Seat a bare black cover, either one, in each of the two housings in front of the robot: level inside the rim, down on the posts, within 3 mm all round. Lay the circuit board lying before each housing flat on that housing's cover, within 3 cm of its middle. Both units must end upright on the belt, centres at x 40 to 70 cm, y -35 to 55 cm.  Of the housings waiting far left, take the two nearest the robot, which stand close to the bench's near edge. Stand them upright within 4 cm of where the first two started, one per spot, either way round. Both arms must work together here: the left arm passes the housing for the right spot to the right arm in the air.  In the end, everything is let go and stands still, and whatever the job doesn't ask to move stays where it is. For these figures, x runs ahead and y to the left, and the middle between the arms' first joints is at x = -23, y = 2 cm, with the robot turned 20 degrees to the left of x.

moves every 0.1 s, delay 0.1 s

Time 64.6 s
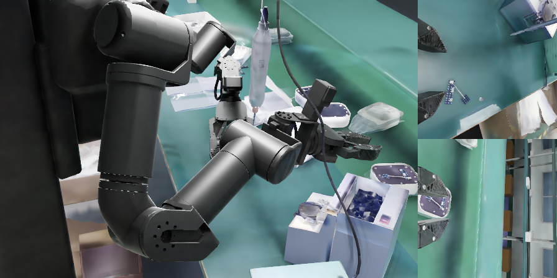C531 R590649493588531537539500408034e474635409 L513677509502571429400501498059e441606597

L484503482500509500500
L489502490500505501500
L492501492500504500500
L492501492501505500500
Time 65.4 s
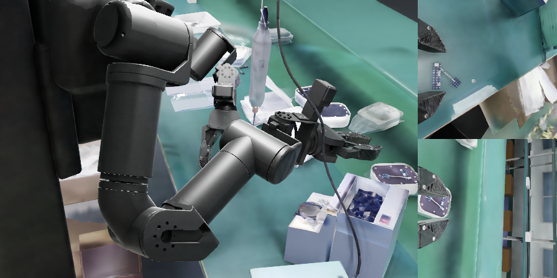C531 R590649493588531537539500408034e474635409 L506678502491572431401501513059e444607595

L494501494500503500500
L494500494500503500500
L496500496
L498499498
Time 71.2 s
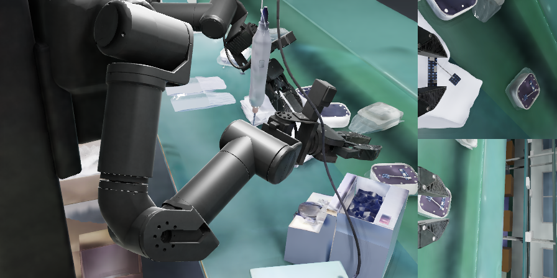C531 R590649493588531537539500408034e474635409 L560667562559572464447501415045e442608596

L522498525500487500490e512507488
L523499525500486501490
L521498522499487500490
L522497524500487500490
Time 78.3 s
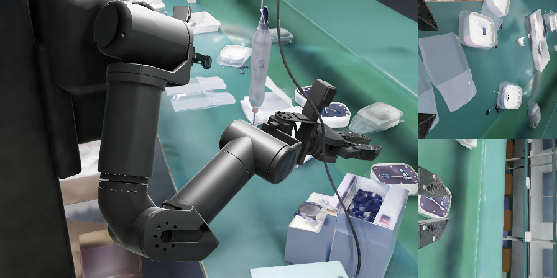C531 R590649493588531537539500408034e474635409 L482658626513558580599501484109e396644554

L490498503501496499500
L488498504501496500500
L488498504500496500500e502502489
L491498503500496500500e503503488
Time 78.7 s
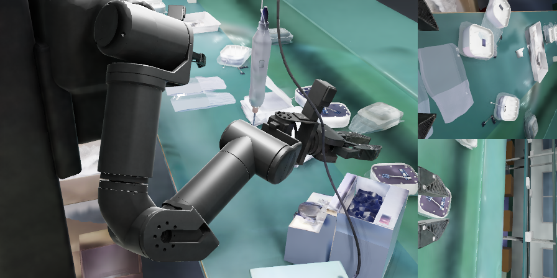C531 R590649493588531537539500408034e474635409 L477658627508557581599501490109e395644552

L492499502500497500500
L492498503501497500500
L491498503501497500500
L492498502500497500500
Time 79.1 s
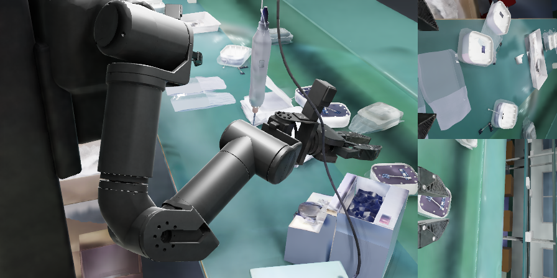C531 R590649493588531537539500408034e474635409 L474658628505557582600500494109e396644549

L494499502
L498499501e502501495
Le502501495
hold
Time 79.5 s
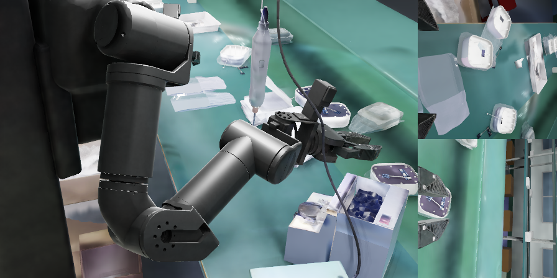C531 R590649493588531537539500408034e474635409 L472657628503557582600500496109e396644548

hold
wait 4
L496505512499500500500
L493510525497501500500
L490511533497501501500
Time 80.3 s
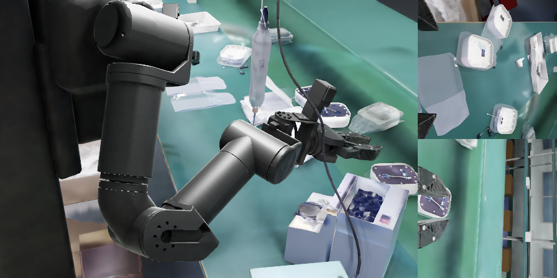C531 R590649493588531537539500408034e474635409 L472659631504559581600500495109e396644549

L490509534497500500500
L491510533496500500500
L490511533497500500500
L490510534497501500500
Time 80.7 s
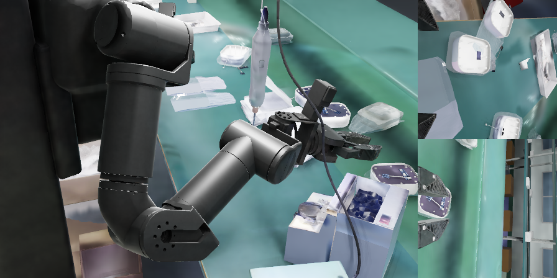C531 R590649493588531537539500408034e474635409 L468664644505563578600500494109e395643556

L491511533496501501500
L491509534497500501500
L491510533497500500500
L494505520
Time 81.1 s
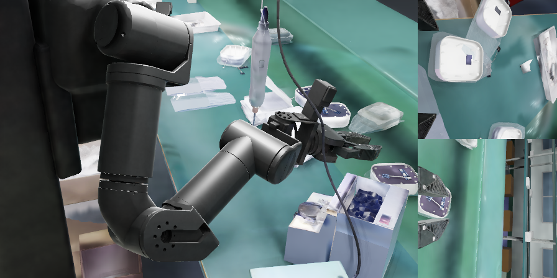C531 R590649493588531537539500408034e474635409 L464669656506567574600500492109e395641563

L495504518498500500500
L497507518497501500500
L494505521
L497502512e506499505
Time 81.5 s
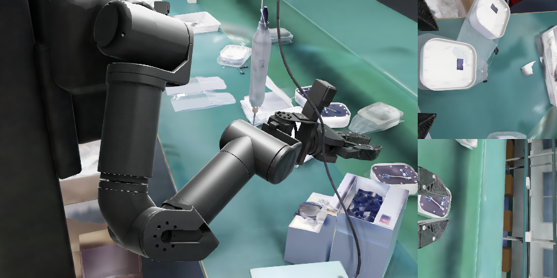C531 R590649493588531537539500408034e474635409 L462671664506569572600500492109e395639568

L498502510499501500500e506500504
L499503510
L497502512499500500500
L498501510
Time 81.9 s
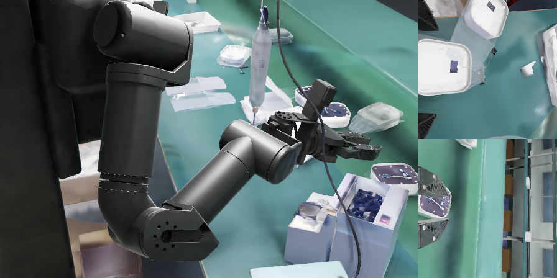C531 R590649493588531537539500408034e474635409 L460673667506570571600500491109e396638570

L499501509499500500500
L499501508
L499501508
L499501507499500500500
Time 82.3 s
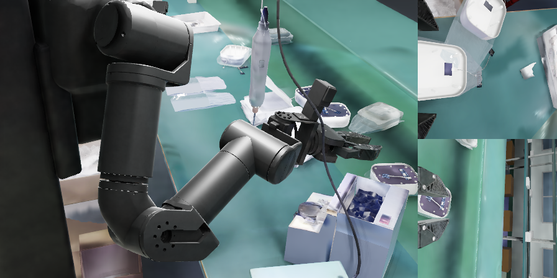C531 R590649493588531537539500408034e474635409 L460674671506571570600500491109e396637572

L499500505
L500499503
L501499501
hold
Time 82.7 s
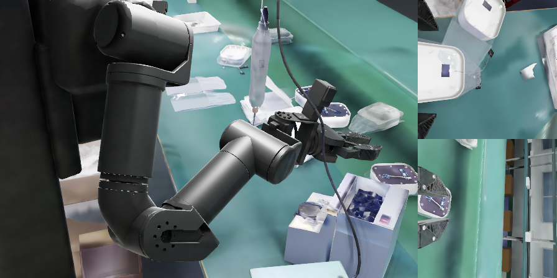C531 R590649493588531537539500408034e474635409 L459674672506572570600501491109e397637573

hold
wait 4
L500510500
L500521500
L499523498
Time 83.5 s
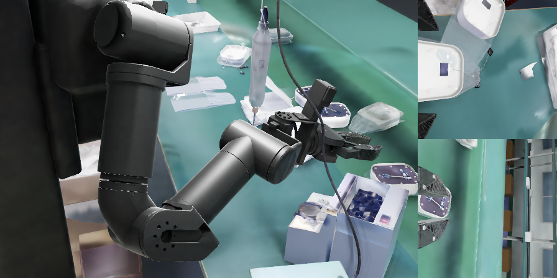C531 R590649493588531537539500408034e474635409 L460676673507571570600500491109e397637573

L499519497
L499512498
L499510498
L500506498500499500469
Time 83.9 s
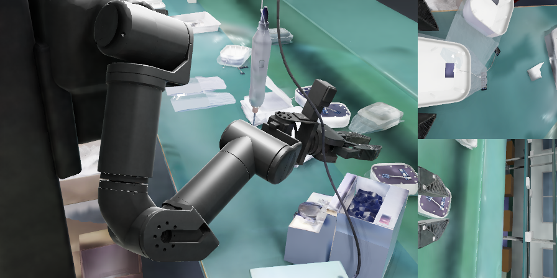C531 R590649493588531537539500408034e474635409 L459682673506571570600500491109e396637572

L500504498500499500469
L500502498500500500473
L500502499500500500486
L500502499500500500488
